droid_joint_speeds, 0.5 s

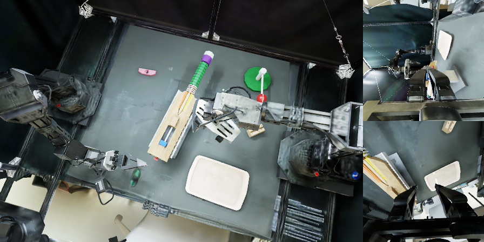R joints 0 5 5 5 82 119, -25 -92 184, -8 -6 -100, -48 -87 9, 46. L joints -54 21 51 120 80 -75, -180 98 143, 7 -100 0, -1 0 -100, 0. Camera -204 -40 936, 24 7 -97, 26 -97 0

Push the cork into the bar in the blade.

[0.06, -0.13, 0.39, -0.30, -0.01, 0.39, 0.24, 0.00, 0.01, -0.01, 0.00, 0.00, 0.00, 1.00]
